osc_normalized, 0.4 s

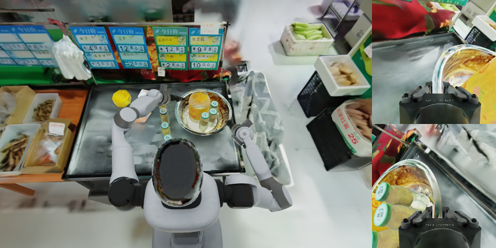R 551 -303 133, 71 13 -70, -47 -65 -60, 19. L 772 -6 138, 46 -60 -65, -54 -77 34, 21. Camera -177 -28 1324, 52 0 -85, -3 -100 -2

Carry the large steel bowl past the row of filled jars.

[-0.003, 0.003, 0.000, 0.001, 0.004, -0.001, 1.00, 0.001, 0.000, 0.000, 0.000, 0.000, 0.000, 1.00]
